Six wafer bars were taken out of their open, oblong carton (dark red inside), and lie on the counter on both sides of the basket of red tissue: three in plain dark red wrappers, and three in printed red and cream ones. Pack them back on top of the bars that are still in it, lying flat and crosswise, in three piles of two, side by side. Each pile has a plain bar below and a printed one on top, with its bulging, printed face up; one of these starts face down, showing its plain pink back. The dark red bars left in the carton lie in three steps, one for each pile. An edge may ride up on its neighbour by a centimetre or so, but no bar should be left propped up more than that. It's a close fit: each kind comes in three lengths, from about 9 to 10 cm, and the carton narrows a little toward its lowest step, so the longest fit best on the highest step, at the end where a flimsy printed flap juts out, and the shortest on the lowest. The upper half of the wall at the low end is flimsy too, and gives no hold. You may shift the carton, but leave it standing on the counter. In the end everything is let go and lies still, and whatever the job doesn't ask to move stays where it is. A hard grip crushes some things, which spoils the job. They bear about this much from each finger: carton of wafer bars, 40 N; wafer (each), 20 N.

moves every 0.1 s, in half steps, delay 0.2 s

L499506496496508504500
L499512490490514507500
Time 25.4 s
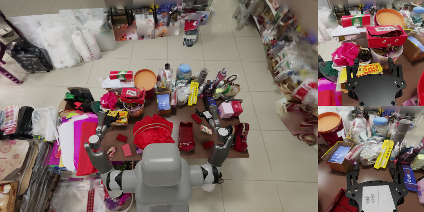C560 R577766397468527591594500533070e579791275 L418767390522527594597498478070e430790267

L490526481481528515500
L489536474474542522500
L481542471470548526500
L485544470470552526500
L483544471471552528500e374384511
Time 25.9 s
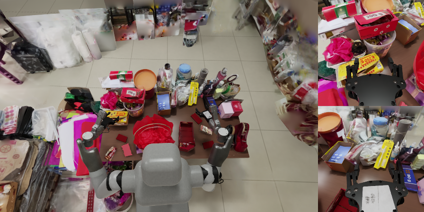C560 R577766397468527591594500533070e579791275 L418773385541544580588503453070e412782267

L483544471474552528500e389374521
L481548469474554531500
L482546470477556528500
L481542474484556527500
L478544474485556528500
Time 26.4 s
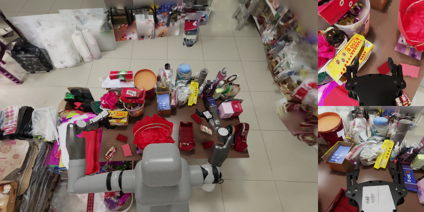C560 R577766397468527591594500533070e579791275 L417784377558570541553505415070e386755273

L479546473491560528500
L476550470495570527500e492380578
L469570466497580531500e503390589
L462588461497588534500e514406598
L461602463498584533500e521430596
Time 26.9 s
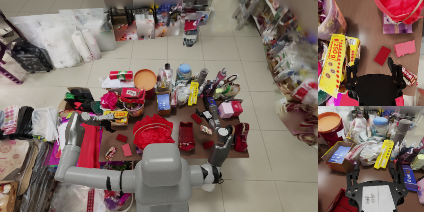C560 R577766397468527591594500533070e579791275 L418793373558581512514505401070e379734286

L459608467498578533500e527452591
L464586477500554525500e522470568
L483548491498522513500
L497516500499506504500
L501506499
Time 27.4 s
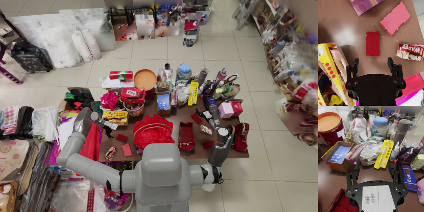C560 R577766397468527591594500533070e579791275 L413813367542590487466503406070e383725301

L500502500
hold
hold
hold
hold
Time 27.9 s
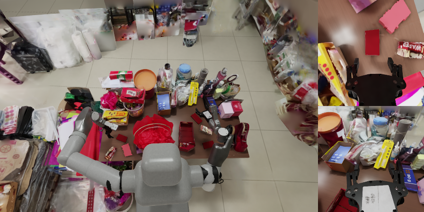C560 R577766397468527591594500533070e579791275 L413814367541590486464502407070e383725303

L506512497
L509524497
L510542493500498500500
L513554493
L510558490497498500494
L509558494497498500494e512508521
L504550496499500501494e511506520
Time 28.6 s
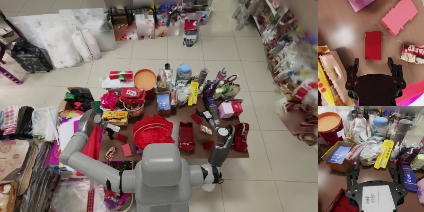C560 R577766397468527591594500533070e579791275 L416823366541590487465502406069e384727304

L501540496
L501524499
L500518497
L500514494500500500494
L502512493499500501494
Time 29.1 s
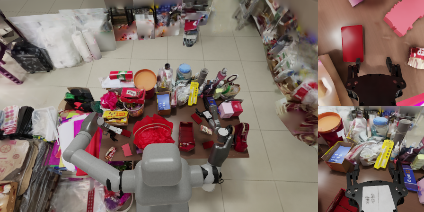C560 R577766397468527591594500533070e579791275 L417831366541590487466502406063e386730308

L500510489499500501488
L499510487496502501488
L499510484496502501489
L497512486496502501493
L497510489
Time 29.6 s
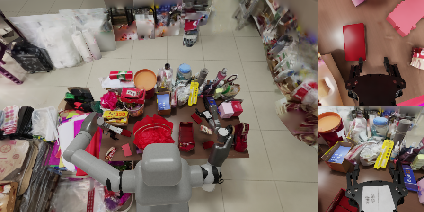C560 R577766397468527591594500533070e579791275 L417832367542590488466504406050e386730308

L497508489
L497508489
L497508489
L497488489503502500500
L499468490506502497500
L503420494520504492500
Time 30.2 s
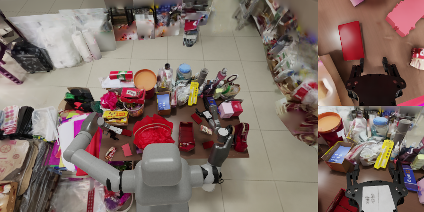C560 R577766397468527591594500533070e579791275 L417832366542590487465503406045e386729306

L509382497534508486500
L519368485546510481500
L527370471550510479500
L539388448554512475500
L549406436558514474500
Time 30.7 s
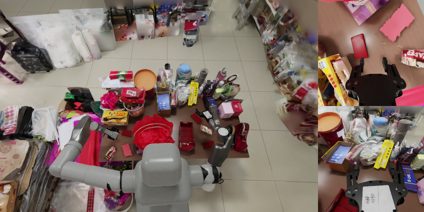C560 R577766397468527591594500533070e579791274 L420810361550586505460529413045e379723285

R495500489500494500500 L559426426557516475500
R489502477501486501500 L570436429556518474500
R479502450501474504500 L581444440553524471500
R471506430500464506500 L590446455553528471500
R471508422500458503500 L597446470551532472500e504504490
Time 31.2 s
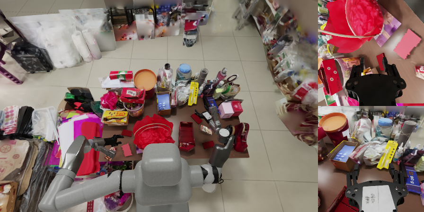C560 R574765394460526588591501541070e581790272 L435790345571561534460575448045e380722251

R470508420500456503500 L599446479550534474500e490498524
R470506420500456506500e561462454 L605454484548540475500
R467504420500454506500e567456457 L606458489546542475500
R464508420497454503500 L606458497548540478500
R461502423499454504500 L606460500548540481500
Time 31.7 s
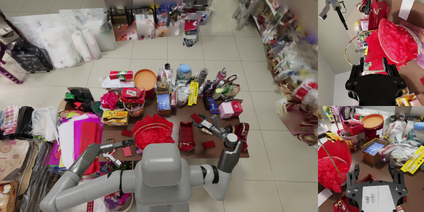C560 R564764373427520565567504574070e592784262 L461777338592525529473596500045e380723253

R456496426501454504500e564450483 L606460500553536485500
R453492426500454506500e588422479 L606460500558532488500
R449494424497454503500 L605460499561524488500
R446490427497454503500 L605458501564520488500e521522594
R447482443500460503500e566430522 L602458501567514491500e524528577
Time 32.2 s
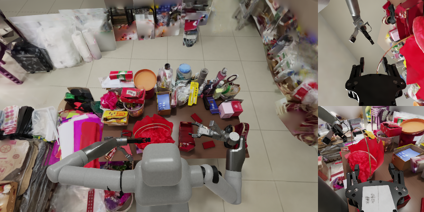C560 R552762353405515529530505595070e607772258 L487767339600503506495585552045e378722284

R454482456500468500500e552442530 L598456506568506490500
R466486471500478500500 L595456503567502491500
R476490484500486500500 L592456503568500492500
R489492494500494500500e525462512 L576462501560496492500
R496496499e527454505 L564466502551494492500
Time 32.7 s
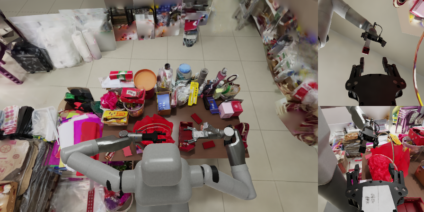C560 R541757342401512501502505600070e620759262 L512758341600496499503538592045e384726304

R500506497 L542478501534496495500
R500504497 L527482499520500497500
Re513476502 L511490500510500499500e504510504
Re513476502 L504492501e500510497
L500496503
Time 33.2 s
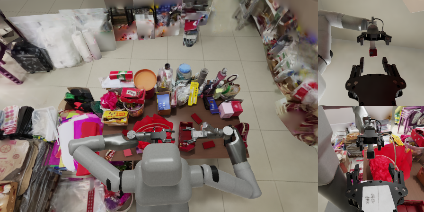C560 R540757341401512500500505600070e624753264 L524752341600492500500506600045e390727314

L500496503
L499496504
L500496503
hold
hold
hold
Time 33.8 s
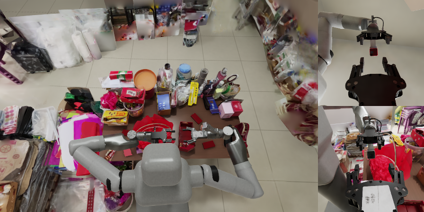C560 R540757341401512500500505600070e625751264 L524752341600492500500505600045e390728313

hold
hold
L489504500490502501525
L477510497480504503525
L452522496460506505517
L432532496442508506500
